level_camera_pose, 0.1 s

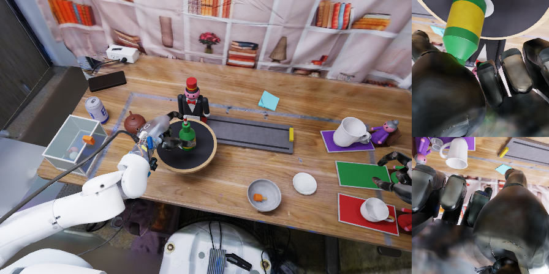R 454 614 290, -56 63 53, -49 26 -83, 34, tips 42 -145 239, 44 -188 238, 36 -145 142, 59 -145 137, 72 -151 118. L -67 681 456, 60 76 26, -40 1 92, 91, tips -56 123 225, -57 230 221, -21 160 127, 2 159 126, 18 171 111. Camera 884, 0 84 55, 100 0 0
R613654323444563553451526417034t500500500i500500500m500500500r500500500l500500500 L483670364560576526460501592091t500500500i500500500m500500500r500500500l500500500

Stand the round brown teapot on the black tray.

R613654323444563553451526417036 L472665366551583524464495593094
